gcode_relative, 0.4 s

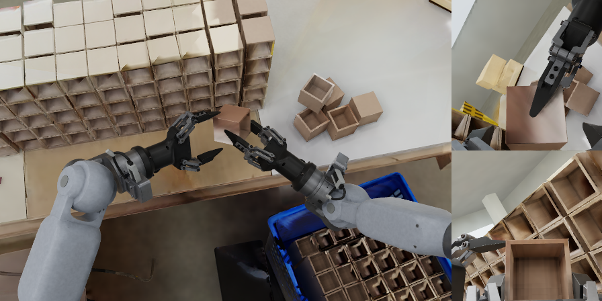R 607 -114 199, 70 69 18, 67 -56 -48, 60. L 597 -80 207, 34 -89 -29, -56 5 -83, 90. Camera 193 -21 1136, 36 -6 -93, -18 -98 0

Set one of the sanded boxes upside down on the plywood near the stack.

T1 G91 G1 X-0.4 Y0.3 Z-0.2 A-0.1 B0.0 C0.1 S44.4
T2 G91 G1 X6.3 Y-16.4 Z-4.9 A0.0 B0.0 C0.0 S85.5
